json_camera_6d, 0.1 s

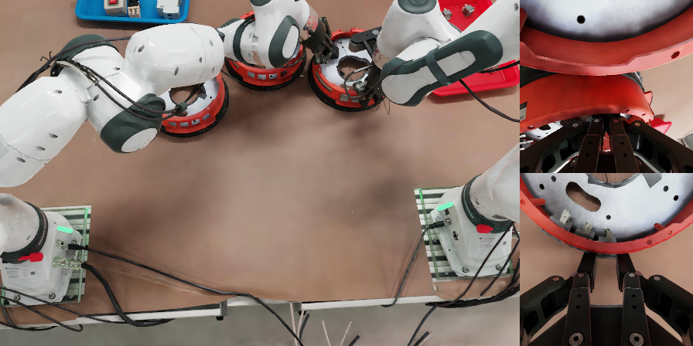R 291 -193 1153, -1 34 94, 94 -31 12, 24. L 204 -336 1222, 54 13 83, 7 -99 11, 0. Camera 1085, 0 -34 -94
{"right": {"position": [0.291, -0.193, 1.153], "rotation": [-0.334, -0.887, 0.318, 0.942, -0.312, 0.120], "gripper": 0.024}, "left": {"position": [0.204, -0.336, 1.222], "rotation": [-0.839, 0.002, 0.544, 0.068, -0.992, 0.108], "gripper": 0.000}}

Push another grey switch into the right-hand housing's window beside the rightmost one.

{"right": {"position": [0.290, -0.197, 1.156], "rotation": [-0.334, -0.886, 0.322, 0.943, -0.313, 0.115], "gripper": 0.000}, "left": {"position": [0.191, -0.318, 1.242], "rotation": [-0.857, -0.004, 0.515, 0.086, -0.987, 0.137], "gripper": 0.000}}
